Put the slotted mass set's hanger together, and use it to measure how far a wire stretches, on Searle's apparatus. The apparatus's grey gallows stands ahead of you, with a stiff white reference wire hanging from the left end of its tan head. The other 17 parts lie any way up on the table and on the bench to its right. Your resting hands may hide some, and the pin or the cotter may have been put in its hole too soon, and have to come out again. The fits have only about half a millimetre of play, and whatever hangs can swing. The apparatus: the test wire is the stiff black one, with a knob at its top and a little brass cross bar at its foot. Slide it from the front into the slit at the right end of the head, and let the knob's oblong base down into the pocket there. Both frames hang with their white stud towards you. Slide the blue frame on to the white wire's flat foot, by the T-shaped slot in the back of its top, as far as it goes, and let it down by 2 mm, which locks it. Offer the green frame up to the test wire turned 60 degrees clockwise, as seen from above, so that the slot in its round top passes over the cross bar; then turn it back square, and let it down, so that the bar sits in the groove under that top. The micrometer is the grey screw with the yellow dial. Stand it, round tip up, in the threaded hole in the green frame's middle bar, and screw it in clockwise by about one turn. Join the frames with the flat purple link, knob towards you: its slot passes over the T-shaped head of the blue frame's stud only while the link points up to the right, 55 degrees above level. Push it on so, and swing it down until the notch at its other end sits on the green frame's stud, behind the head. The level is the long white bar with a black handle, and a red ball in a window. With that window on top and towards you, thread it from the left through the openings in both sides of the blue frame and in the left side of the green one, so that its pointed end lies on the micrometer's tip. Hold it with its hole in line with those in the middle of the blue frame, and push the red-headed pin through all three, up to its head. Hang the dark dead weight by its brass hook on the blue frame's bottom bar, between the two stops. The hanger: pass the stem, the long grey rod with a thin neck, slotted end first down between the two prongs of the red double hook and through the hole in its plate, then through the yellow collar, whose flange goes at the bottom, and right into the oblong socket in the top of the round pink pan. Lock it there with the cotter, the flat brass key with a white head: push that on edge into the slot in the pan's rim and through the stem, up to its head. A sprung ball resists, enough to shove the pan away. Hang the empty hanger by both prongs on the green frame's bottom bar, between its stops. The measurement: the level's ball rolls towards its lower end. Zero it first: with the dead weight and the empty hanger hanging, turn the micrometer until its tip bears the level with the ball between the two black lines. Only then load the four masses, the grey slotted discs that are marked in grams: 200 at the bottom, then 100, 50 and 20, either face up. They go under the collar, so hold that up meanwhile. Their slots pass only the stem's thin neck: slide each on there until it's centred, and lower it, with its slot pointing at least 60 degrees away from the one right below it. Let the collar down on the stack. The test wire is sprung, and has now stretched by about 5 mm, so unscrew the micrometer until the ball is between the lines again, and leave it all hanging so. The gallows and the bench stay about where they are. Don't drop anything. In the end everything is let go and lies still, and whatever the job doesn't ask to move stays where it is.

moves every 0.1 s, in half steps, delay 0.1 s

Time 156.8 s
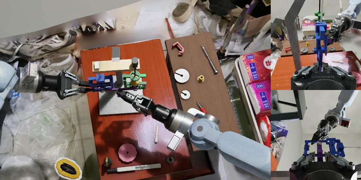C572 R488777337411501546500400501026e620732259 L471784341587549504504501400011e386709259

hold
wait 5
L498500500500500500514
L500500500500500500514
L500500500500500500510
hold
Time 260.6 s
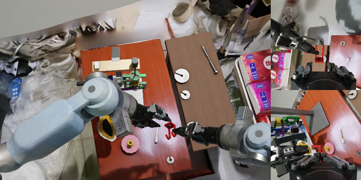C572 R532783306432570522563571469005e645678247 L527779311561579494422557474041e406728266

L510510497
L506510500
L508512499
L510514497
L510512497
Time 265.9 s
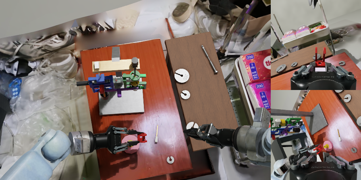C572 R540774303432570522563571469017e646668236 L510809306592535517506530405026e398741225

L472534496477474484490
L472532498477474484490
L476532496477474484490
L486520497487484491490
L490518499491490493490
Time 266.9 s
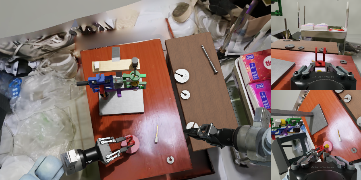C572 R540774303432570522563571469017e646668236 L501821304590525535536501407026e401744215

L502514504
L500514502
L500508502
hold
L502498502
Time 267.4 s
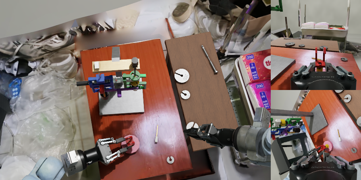C572 R540774303432570522563571469017e646668236 L501824304590525536537501407026e404746215

L504498502
L504498502
L502498502
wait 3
L502504502
L502512502
L502514502
L502510500
hold
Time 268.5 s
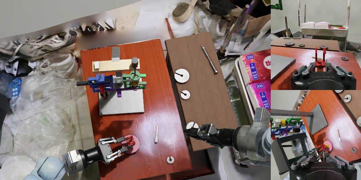C572 R540774303432570522563571469017e646668236 L502825305590525536537501407026e405747215

hold
hold
L500502498500498500490
L500504498
L500506496
L500506500
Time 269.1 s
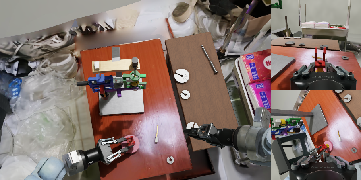C572 R540774303432570522563571469017e646668236 L502826305590525536537501407026e406747215

L498504500
hold
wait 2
L500502500500500502515
L500502500500500502515
L498500498500500500514
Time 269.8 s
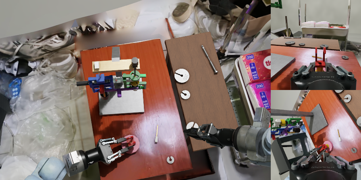C572 R540774303432570522563571469017e646668236 L502826305590525537537501407031e406747215

L498500498500500500505
hold
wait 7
R499508510504494498505 L484496495
R499518518508490497505 L469492488
R501528534512484497500 L455488483
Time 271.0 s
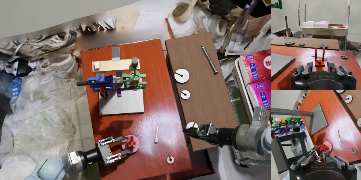C572 R540775304432570522564571472020e646670238 L500826304590525536537501407040e405747215

R501538542514478495500 L453484481
R502546554516474495500 L471490490
R504548558518474495500 L492496497e505504486
R507534544512484495500 L502496502e513508487
R505534542512482495500
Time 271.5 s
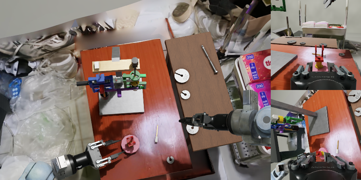C572 R539785315430570516570571496022e644680250 L493824301590525536537501407040e401743211

R502542550516474495500
R503532542512484495500
R507534544512484495500
R502542548518474495500
R503530540512484495500
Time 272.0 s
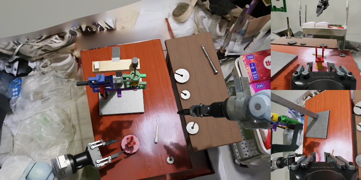C572 R539793325430571510571567520022e641688259 L493824301590525537537501407040e402744210

R511528535510484495500
R507536540516472495500 Le509506489
R508540548520468493500 Le511508489
R515540545518470493500
R515534539518470493500
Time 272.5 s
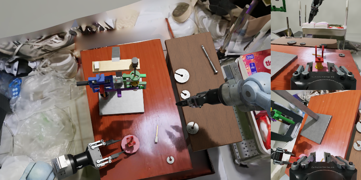C572 R539802335432573503565558549022e634695271 L493824301590525537537501407040e403745209

R517532537518470493500
R516526531518470495500e473498544
R520524529518470495500e475494542
R524520522518468493500
R522516520518468493500
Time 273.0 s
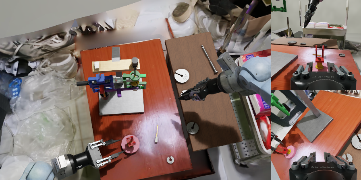C572 R543808342436576496551546573022e628696281 L493824301590525537537501407040e403745209

R521512514518468493500 Le509506491
R523510510518468493500 Le509506489
R523508508516466495500
R521506509516466495500
R521506512518468493500
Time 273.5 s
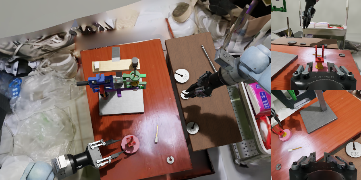C572 R548811345442581490527531591022e624696286 L493824301590525537537501407040e405746208

R521504510516468493500
R510502505508480497500
R509502507508484497500
R514504505512478495500e496504504
R511500507510478497500e496504504 Le509506491
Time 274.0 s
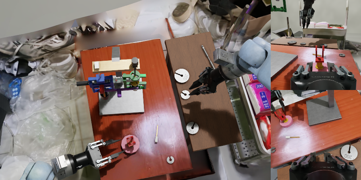C572 R552812347449585487506519598022e621694290 L493824301590525537537501407040e405746208

R507498510510480497500 Le509506491
R509502509512476495500
R507498510510478497500
R504500504504490498500
R504502500
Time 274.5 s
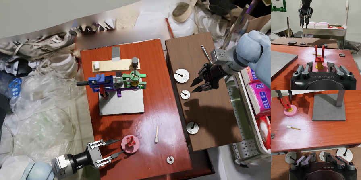C572 R553811349454588485488510599022e620694292 L493824301590525537537501407040e406747207

R502502498
hold
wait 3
R504500504508484497500
R509500511514470495500
R505494518516466495500
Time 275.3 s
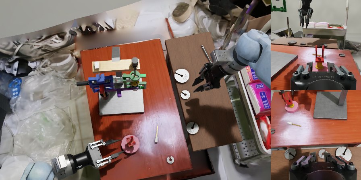C572 R555811350458589485477506597022e619693293 L493824301590525537537501407040e406747207

R510494521516466495500
R510494521516466495500
R510494521516466493500
R508494523516466495500
R506494526516466495500
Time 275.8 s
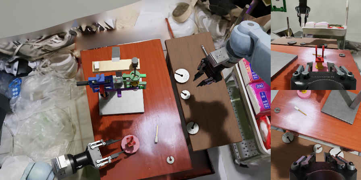C572 R557810355467593486450495586022e615691297 L493824301590525537537501407040e406747207

R512498523516468493500e492502505
R510498523516466495500e494504502
R508498521516466497500
R510500523516466495500
R514502521516466493500
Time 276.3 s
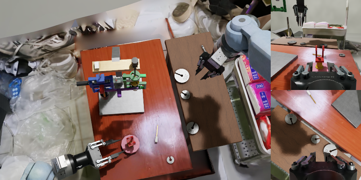C572 R560810361476597491425488565022e613691298 L493824301590525537537501407040e406747207

R514504521514466493500
R515506519514466495500
R518506523516468495500
R522508520514466493500
R521510518514466493500
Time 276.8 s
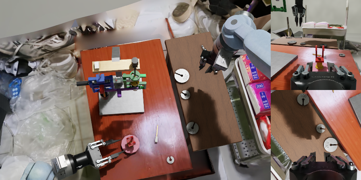C572 R564811367485599499408486536022e612689300 L493824301590525537537501407040e406747207

R522512522514466493500
R525514518514466493500
R526514520514468495500
R527516516514468495500
R531518516514466493500e496484506
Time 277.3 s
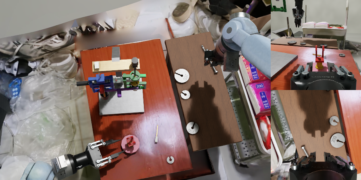C572 R570814374490599509401489503022e612689300 L493824301590525537537501407040e406747207

R531518516514466493500e493478511
R530514522513466491500
R530514522513468491500
R523524518512474493500
R517530515508480495500
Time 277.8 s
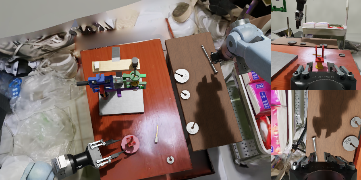C572 R577818379492598519404498472022e611686301 L493824301590525537537501407040e406747207

R513530511506484498500e477498518
R510518505504492498500e481490515
R510512505
R502514506
R498518502
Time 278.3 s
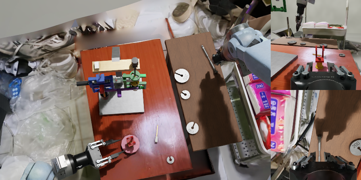C572 R579823382493597522407501463022e607687304 L493824301590525537537501407040e406747207

R502518500
R500516502e481502511
R500516502e479500514
R502512504
R504506504
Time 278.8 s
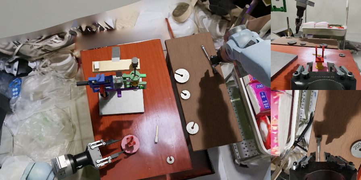C572 R578827382492597522407501462022e603688306 L493824301590525537537501407040e406747207

R502504500
R502502498
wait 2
R500516500
R498526500
R498528498498500502500
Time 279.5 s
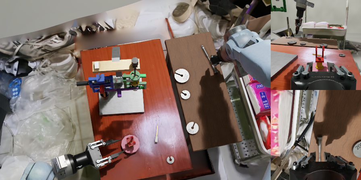C572 R579829383493597522407501463022e602690306 L493824301590525537537501407040e406747207

R500514502
R504512506
R500512506
R498516502
R500514504e482506507
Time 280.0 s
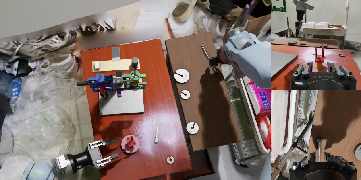C572 R578834383492597521407500463022e599694307 L493824301590525537537501407040e406747207

R500514504e481506509
R502512504
R502506504
R502504500
hold
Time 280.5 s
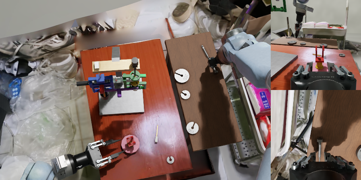C572 R578836384492597521407500463022e596695308 L493824301590525537537501407040e406747207

hold
R500500498500500500478
R500500498500500500478
R500502498500500500487
R500500500500500500493
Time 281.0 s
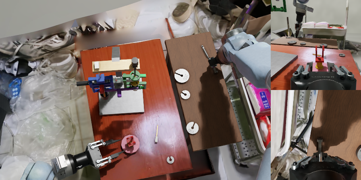C572 R578836384492597521407500463008e596695308 L493824301590525537537501407040e406746207

R500500500500500500493
R502500500500500500493
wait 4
R500482498 L502482496502494496482
R500462498 L504464494501490492482
R491440489496504502493 L505440486503486488487
R478432474490508505493 L503422486505480486500
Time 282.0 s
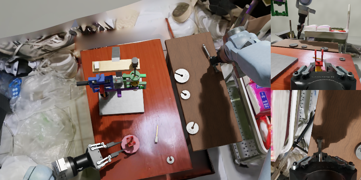C572 R579832383492597521407500463008e599691308 L493819301589521541542501409025e405745202

R465444456486514507493 L505418482505480486500
R454458449485516509493 L507420479503482486500e505478429
R454468443483516509493 L507422483505482486500e511480431
R472480470490508507493e496470504 L503452492503488492500
R474478470492508507493e494466506 L505452490503490492500
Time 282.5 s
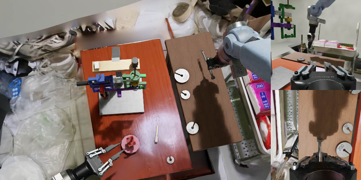C572 R571821372488599510403491476008e605682306 L494801297582510556556498417023e405739187

R473474456486514505493 L501436492503484490500
R464470445482516507493 L505426484503482486500
R476480468490508505493 L505452488503490490500e521490456
R474480468490510505493 L514470503502494494500e530506472
R464474452482518507493e494470502 L521474518502492496500
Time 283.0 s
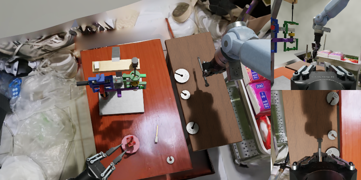C572 R565815362484599501402484489008e606676306 L496788295576502565565495424023e407736178

R462474453485514509493e490468505 L523472518502494496500
R466478452484514507493 L523484516
R464480443479520508493 L524494520
R471484454484514505493 L519496519e524518504
R469486458484516507493 L509498509e518512499
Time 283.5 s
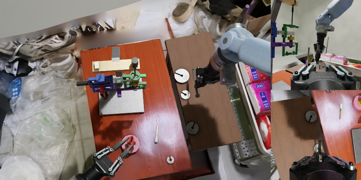C572 R556810350476596489403476508008e606671306 L501785299574500567567494426023e412739177

R460484447479522510493
R473490460484514507493e494490502
R471490462484514507493
R460484453479520510493
R471488464484512505493
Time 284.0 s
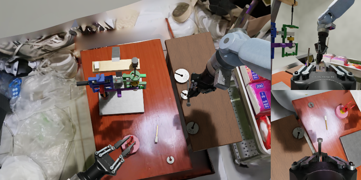C572 R547807340466592480408472529008e606669305 L502784300574500567567494426023e414740177

R469488464484514505493
R455482457481522509493
R467488464486512507493e515510491
R469486466484512507493e517514489 Le512502493
R449478462479522510493 Le512504493
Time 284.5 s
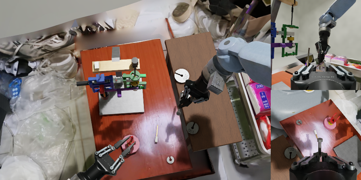C572 R539804331457586472416472546008e607670305 L502785300574500567567494426023e414740177

R462484469484514507493
R463482467486514507493e517514489
R451476461481522509493e525520484
R459480467485514509493
R460482469483514509493
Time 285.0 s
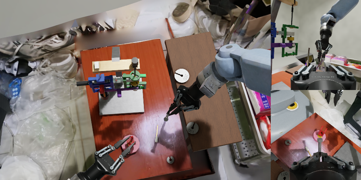C572 R529799322446578468427475564008e611673302 L502785300574500567567494426023e415741176

R449478464477522512493
R446480454475524512493e525532480
R448482454475524512493e530538474
R449480458475526514493
R455484463479522512493 Le512502493
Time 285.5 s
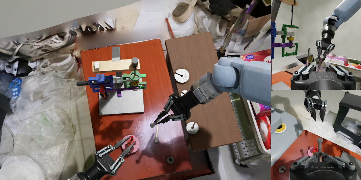C572 R517795314432565467445484582008e615679299 L502785300574500567567494426023e416741176

R470490474484514507493 Le512502493
R474490480488510507493
R477490484488512507493e515522483
R479492482488510505493e517524483
R483492483492508505493
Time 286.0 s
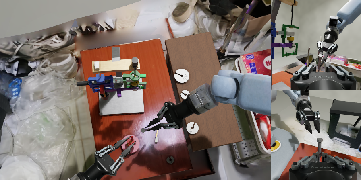C572 R510793308423556469458492590008e617683296 L502785300574500567567494426023e417741175

R483490489494506504493
R485492491494506504493
R485494489494506504493
R485494489492506505493
R489494491494504502493
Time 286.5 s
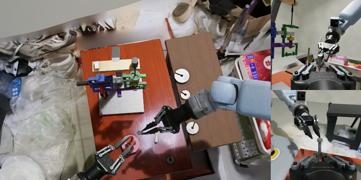C572 R507792306420552471464497593008e619686295 L502785300574500567567494426023e417741175

R494494496e507508491
R494494498e507508491
R496496498
R498496498
R498496498
